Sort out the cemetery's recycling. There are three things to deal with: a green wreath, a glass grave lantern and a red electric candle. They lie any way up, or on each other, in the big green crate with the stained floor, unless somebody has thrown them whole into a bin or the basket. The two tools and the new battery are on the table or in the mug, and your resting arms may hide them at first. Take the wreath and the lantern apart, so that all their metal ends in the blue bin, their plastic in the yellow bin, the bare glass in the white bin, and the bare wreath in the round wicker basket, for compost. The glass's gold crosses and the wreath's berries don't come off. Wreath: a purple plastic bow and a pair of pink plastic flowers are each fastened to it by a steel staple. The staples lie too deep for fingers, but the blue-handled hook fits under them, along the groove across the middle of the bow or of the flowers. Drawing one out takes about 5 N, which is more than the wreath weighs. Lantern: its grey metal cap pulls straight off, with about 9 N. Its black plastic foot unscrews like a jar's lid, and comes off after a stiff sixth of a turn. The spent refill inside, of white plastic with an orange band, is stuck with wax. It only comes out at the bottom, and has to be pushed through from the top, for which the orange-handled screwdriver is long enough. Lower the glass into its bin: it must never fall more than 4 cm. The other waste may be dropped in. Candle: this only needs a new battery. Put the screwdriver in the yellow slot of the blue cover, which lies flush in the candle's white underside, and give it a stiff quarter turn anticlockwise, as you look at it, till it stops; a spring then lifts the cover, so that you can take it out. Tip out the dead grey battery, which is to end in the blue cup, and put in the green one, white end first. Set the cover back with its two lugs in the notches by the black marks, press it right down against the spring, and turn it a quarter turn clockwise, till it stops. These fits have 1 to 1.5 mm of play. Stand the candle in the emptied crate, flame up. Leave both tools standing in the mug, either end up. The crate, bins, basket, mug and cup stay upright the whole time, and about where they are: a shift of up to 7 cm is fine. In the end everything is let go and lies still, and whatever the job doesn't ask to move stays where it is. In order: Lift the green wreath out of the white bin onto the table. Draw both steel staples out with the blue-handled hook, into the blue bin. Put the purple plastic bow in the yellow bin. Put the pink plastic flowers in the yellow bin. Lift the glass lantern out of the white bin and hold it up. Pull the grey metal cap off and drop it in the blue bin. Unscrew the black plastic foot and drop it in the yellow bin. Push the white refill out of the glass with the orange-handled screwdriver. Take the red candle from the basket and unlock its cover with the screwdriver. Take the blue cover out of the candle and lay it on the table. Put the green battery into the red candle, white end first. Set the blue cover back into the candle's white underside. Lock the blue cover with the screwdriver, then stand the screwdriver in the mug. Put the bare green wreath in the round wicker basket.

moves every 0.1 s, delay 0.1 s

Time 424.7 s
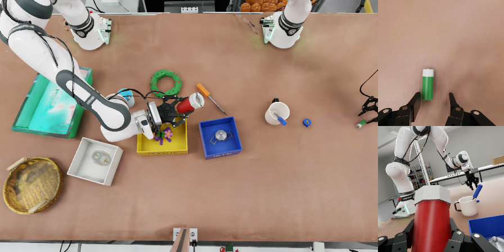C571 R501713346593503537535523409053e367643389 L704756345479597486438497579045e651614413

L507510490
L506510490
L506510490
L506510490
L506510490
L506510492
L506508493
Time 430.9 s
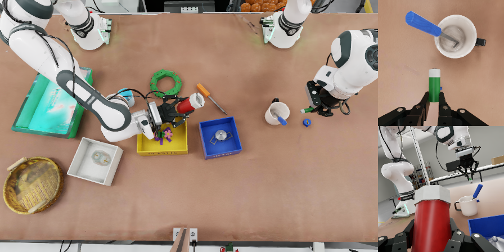C571 R501714346593503537535523409053e367643389 L624719342501600501489499599017e625593445

L461480518498506491490
L461480517498506491490
L462480516497506491490
L464479515497506491490
L465478513496505491490
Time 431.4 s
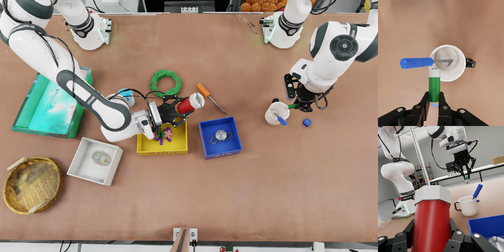C571 R501714346593503537535523409053e367643389 L606714344509600499499502600017e622592449

L465477511495505491490
L465476509495505490490
L465476508494505490490
L464476507494505490490
L465477506494505491490
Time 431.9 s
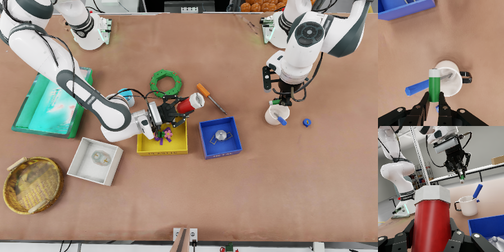C571 R501714346593503537535523409053e367643389 L588709346515599492508506599017e620592452

L465477505493505491490
L465477504493505491490
L466478503493504491490
L464478502492504491490
L463480500492504491490
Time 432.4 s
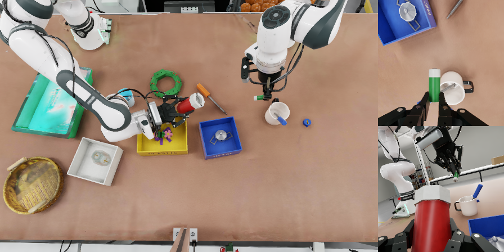C571 R501714346593503537535523409053e367643389 L572702348520597484518512598017e617592453

L463482499492504491490
L462483497491504492490
L461483496490504493490
L461483496490504493490
L461482496490504494490
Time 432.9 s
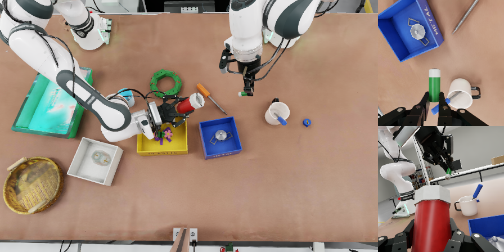C571 R501714346593503537535523409053e367643389 L555696349524593473527520594017e614593452

L460481496489504494490
L460481495488504495490
L460481495488503495490
L459481495488503496490
L459481495488503496490
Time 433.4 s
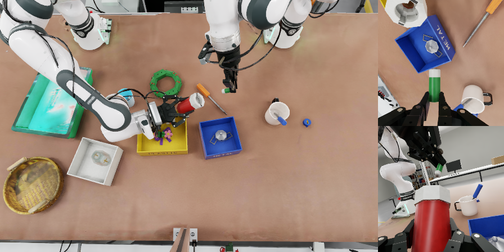C571 R501714346593503537535523409053e367643389 L538691350524589461536529589017e609594449

L461484494488503496490
L466487493489502496490
L471490493490501497490
L477492492491501497490
L484496491493500498490
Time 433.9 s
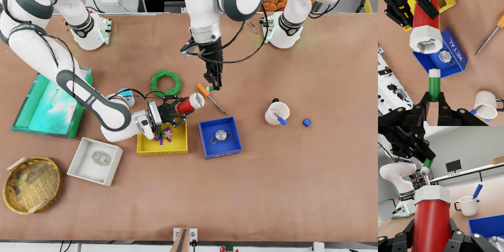C571 R501714346593503537535523409053e367643389 L523688350523584452542536583017e605596446

L490499491494499498490
L494501491495498498490
L495501491495498498490
L495501492495498498490
L495501492494498498490
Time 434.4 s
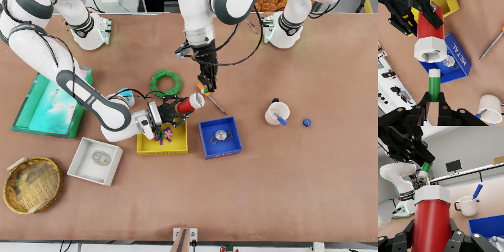C571 R501714346593503537535523409053e367643389 L519690349523584450543537582017e602597443

L494501493494498498490
L496498494495498499490
L498496494495498499490
L500493494495498499490
L500492494495498499490
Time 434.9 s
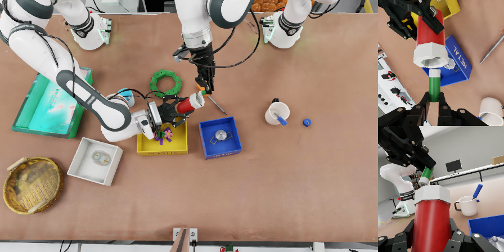C571 R501714346593503537535523409053e367643389 L518692348523584450543538582017e600598441

L501492494495498498490
L501493495495498498490
L501493495495498498490
L501493495495498498490
L502493495495498498490
L502493495495498498490
L501494496496499499490
L501495496496499499490
L501495496497499499490
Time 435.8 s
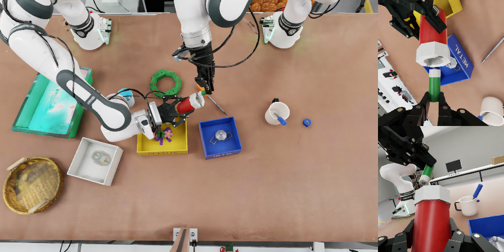C571 R501714346593503537535523409053e367643389 L517692348523583449543539582017e600598441

L501496497497499499490
L501496497497499499490
L501496497497499499490
L501496497497499499490
L501496497497499499490
L501497497497499499490
L501498498
L501499498
L501499498
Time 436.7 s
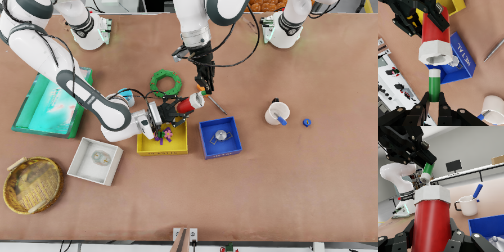C571 R501714346593503537535523409053e367642389 L517691347524581447543540581017e600598441

L501499498
L501499498
L501500499
hold
R501497501
R502494502
R503492503
R504489504
R505488504501501500490
R506487503
R506487503
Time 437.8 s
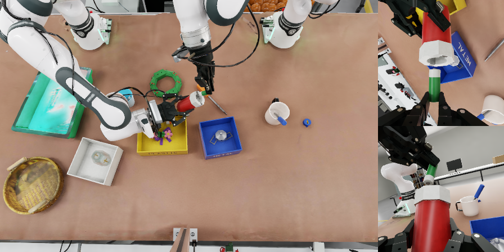C571 R501712348593504538536523410053e367641390 L518691347525581446542541581017e599598441

R507487501502502499490
R507488500502502499490
R507488499502502499490
R507489499502502499490
R507489499502503499490
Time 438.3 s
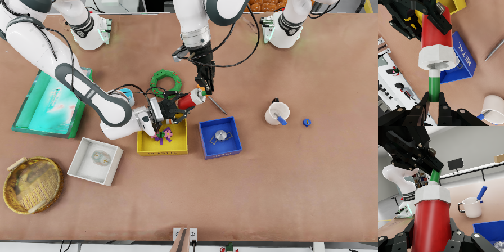C571 R502709349592505539536524410053e368639391 L518691347525581446542541581017e599598441

R508489499502503499490
R508489499501503499490
R507492498501503499490
R506494497501503499490
R506495496501503499490
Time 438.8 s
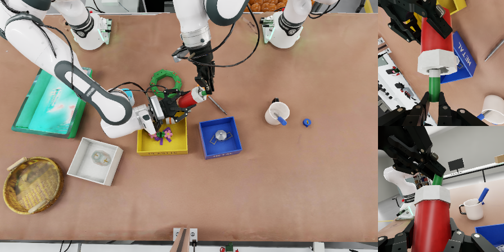C571 R503707350592504539537524410053e368637391 L518691347525581446542541581017e599598441

R506496496501503499490
R506496496501503499490
R506496496501503499490
R506496496501503499490
R505497496
R503498497
R501499498
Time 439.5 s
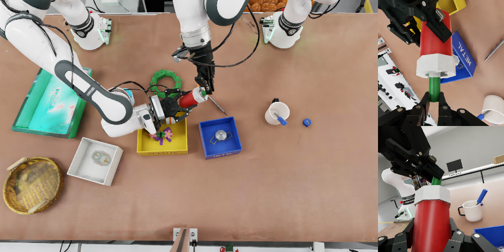C571 R504706349593504537535525410053e368637392 L518691347525581446542541581017e599598441

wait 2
R501500497
R501500496
R502499496
R502498496
R503496497
R503495497
R504495497
R504495497
R503496497
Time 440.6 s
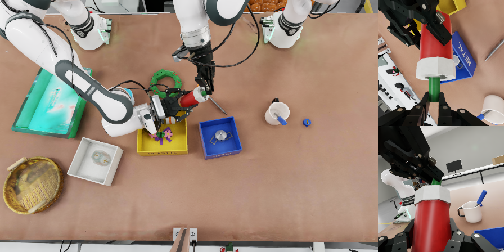C571 R505705349593503537535525410053e368637392 L518691347525581446542541581017e599598441

R502496496
R501497496
R501498496
R501498496
R501498496
R501498496
R501498496
R501498497
R501499497
R501499498
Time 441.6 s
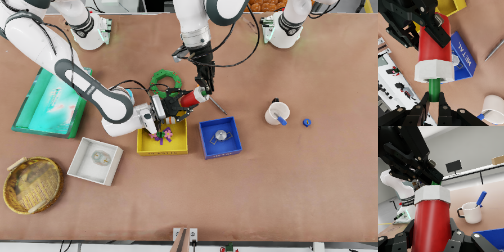C571 R505704349593503537535525409053e368637392 L518691347525581446542541581017e599598441

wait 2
R501499500
R501498502
R501496503
R500496504
R501496504
R501497503
R502497503
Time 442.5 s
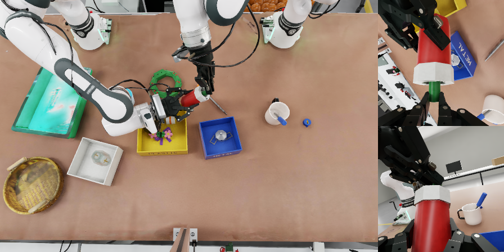C571 R506703349593503537535524409053e368636392 L518691347525581446542541581017e599598441

R503497502501500501490
R502497502502502503490
R502497502503503506490
R501497503504505508490
R499497504505506511490
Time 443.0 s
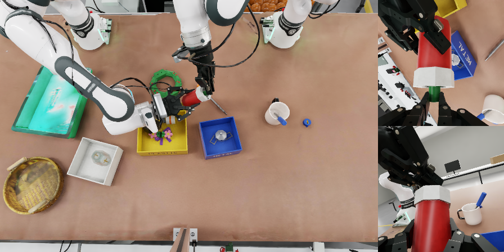C571 R507702349593504535533528410053e369635393 L518690347525581446542541581017e599598441

R498498504506507512490
R497498504506507513490 L498500502
R497498504504506511490 L498500502
R498498503503504509490 L498500502
R501498502502503505490
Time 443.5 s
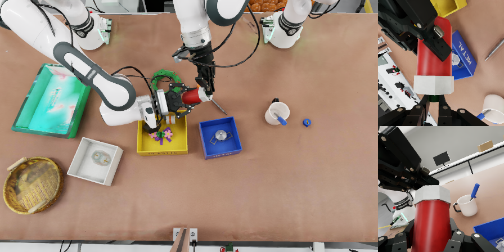C571 R508700350595514529522538410053e370628397 L518690347525580446542541581017e599598441

R502498501501502503490
R502499500
R502499500
R502499500
R502499500
R502499500
R502499500
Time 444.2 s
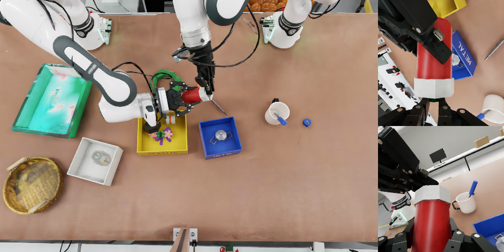C571 R508700350595517527519539410053e370625399 L518690347525580446542541581017e599598441

R502499500
R501498500
L499500501501500501518
L499500501501500501518
L499500501501500501518
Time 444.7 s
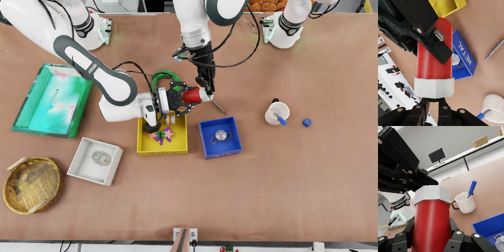C571 R508700350595518527518540410053e371625399 L518690347525580446542541581020e599598441

R501498501 L498500501501500501512
R501497501 L498500501
R501498502 L498500501
R501498502 L498500501
R501498502 L498501501
R501498502 L498501501
R501497501 L498500501
R501497501 L498500501
R501497501 L501498500
R501498501 L504496500500501500500
R501498501 L508492500
R501499501 L512489500
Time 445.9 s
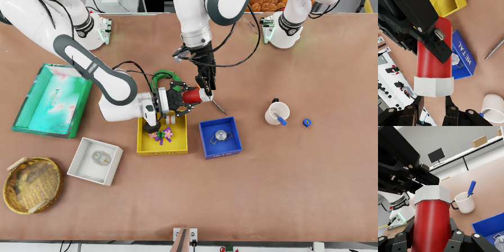C571 R508700349595518526518539410053e371625399 L518690347525581447542541581035e600598441

L518483501500501499520
L523478501500501499520
R499501499 L529475502500501498520
R497501498 L533473502500501498507
R497501497 L530480502
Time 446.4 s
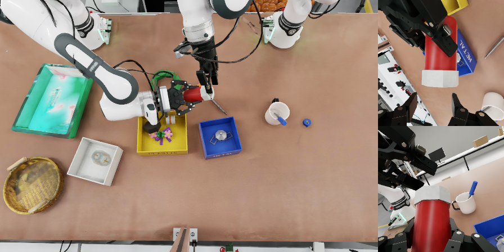C571 R509699350595518527518539410053e371624400 L520684347523581447541542581055e602597444

R497502498 L526487501500500497500
R497502498 L521495501500500497500
R497502498 L518500500500500497500
R497502498 L517501499500500496500
R497502498 L516500498500500497500
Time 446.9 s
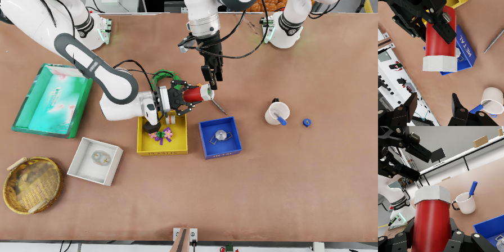C571 R509699350595518527518539410053e371624400 L523680348523581446541542581055e605595447

R497502498 L515499498500500497500
R497502498 L515498498
R498501499 L515498498
L515498498
L515498498
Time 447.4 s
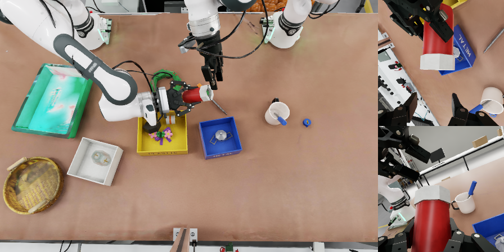C571 R508699350595518527518540410053e371625400 L523680348523581446541542581055e605595447

L515498498
L514498498
L512497498
L508497499
L505498500
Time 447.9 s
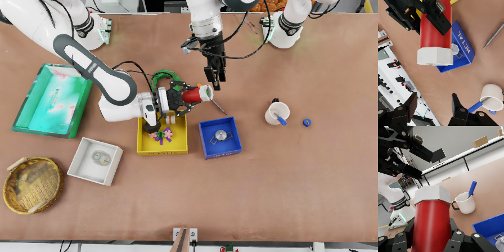C571 R508699350595517527518540410053e371625400 L526680348525581447542541581055e606595448

L503499500
L503499499
L503499499
L502499499
L502499499
L502499499
L502499499
L502499499
L502499499
L502499499
hold
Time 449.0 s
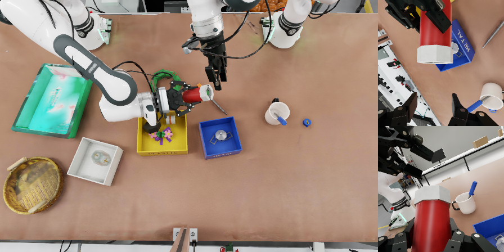C571 R509699350595517527518540410053e371625399 L527680348525581447542541581055e606595448

hold
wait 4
L512507500500494502500
L525513499500488504500
L535519499501483507500
L540523500501480509500
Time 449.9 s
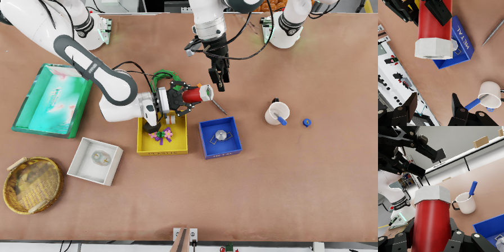C571 R509699350595517527519539410053e371625399 L531682347527581448538541583055e607594449

L541524500501479510500
L540524500500478511500
L539524500500478512500
L538524500500478512500
L537523500500478512500
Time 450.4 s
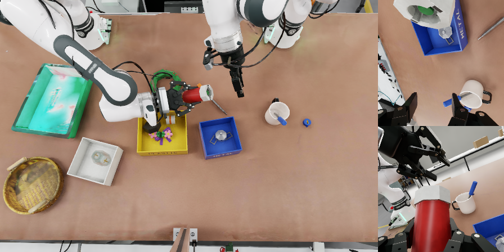C571 R509699350595517527518539410053e371625399 L547690346533584457512541590055e610594450

L537523500500478512500
L537523500500478512500
L537523500499478511500
L537523499499478511500
L536523500499478511500
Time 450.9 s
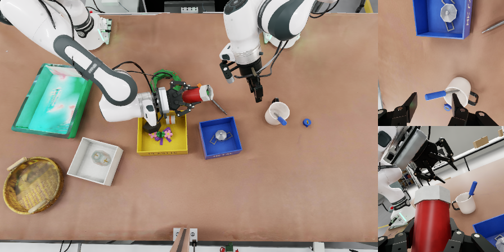C571 R509699350595517527518539410053e371625399 L563698345534588467483540590055e614593450

L536523499499478511500
L536522499499478511500
L536520499499477511500
L537519499499477511500
L537518498499477511500
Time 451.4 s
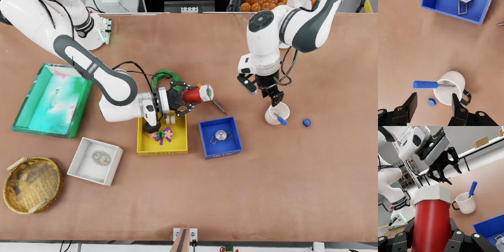C571 R509699350595517527518539410053e371625399 L579707345532592477457536583055e617593450

L537517498499477511500
L538517498499476511500
L538516498499476511500
L538515497499476511500
L538514497499476511500
